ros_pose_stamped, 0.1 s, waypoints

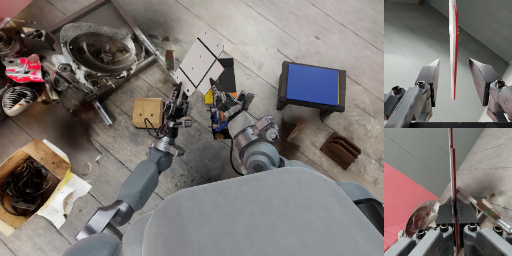R 431 -105 417, 95 24 -19, 4 -70 -71, 4. L 468 -20 333, 72 -48 51, 3 -70 -71, 34. Camera 102 32 1203, 24 -5 -97, -22 -98 0
right_pose: {position: {x: 0.4315, y: -0.1054, z: 0.4174}, orientation: {x: -0.739, y: 0.215, z: -0.552, w: 0.320}}
right_gripper: {position: 0.0040}
left_pose: {position: {x: 0.4684, y: -0.0195, z: 0.3330}, orientation: {x: -0.354, y: 0.348, z: -0.852, w: 0.164}}
left_gripper: {position: 0.0341}

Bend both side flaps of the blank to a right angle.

right_pose: {position: {x: 0.4311, y: -0.1064, z: 0.4171}, orientation: {x: -0.739, y: 0.215, z: -0.551, w: 0.321}}
right_gripper: {position: 0.0000}
left_pose: {position: {x: 0.4805, y: -0.0278, z: 0.3413}, orientation: {x: -0.355, y: 0.349, z: -0.851, w: 0.166}}
left_gripper: {position: 0.0338}
